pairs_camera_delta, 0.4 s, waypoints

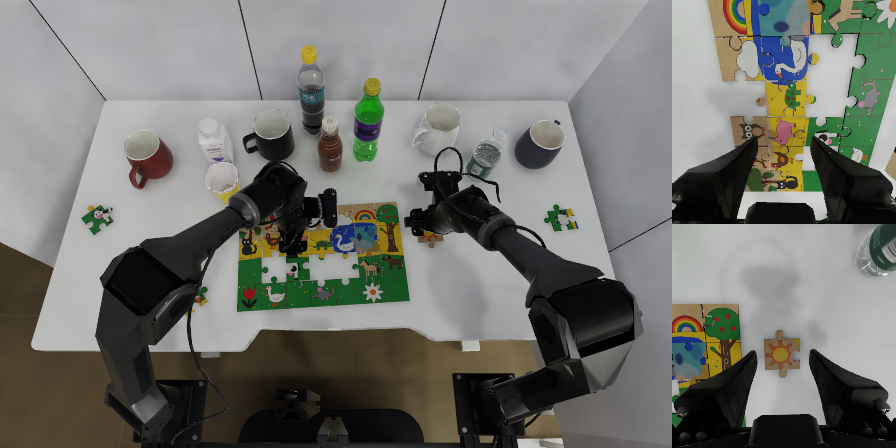R 208 -1 885, -1 11 99, 100 -7 1, 66. L -84 23 869, 1 40 92, 5 92 -40, 66. Camera 850, 0 -40 -92

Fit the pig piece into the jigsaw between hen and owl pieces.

R: position x=-1 y=+1 z=+0 rotation rx=-0.6 ry=-5.0 rz=-11.6 grip=+11 | L: position x=+1 y=+1 z=+4 grip=-16
